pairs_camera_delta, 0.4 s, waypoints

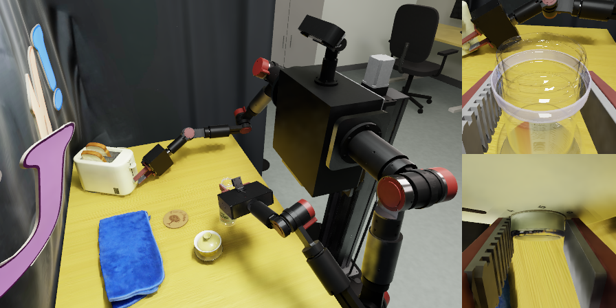R -387 106 1258, -69 68 -26, 9 44 89, 27. L -9 104 989, -45 -26 85, 88 -26 39, 40. Base. Head 0 57. Camera 847, 0 -83 -56

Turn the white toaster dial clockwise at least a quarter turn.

R: position x=+0 y=+0 z=+0 grip=+16 | L: grip=-4 | base forward=+0 left=+0 turn_left=+0.0 | head pan=+0.0 tilt=-0.1
